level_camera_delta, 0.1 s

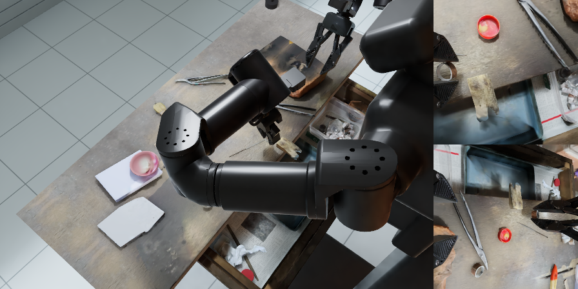R 295 896 866, -40 76 -51, -79 1 62, 41. L 150 971 667, 21 97 14, 58 -1 -82, 23. Camera 1026, 0 83 55, 100 0 0

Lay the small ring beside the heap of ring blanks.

R500500500500500500501 L468500486500497501489
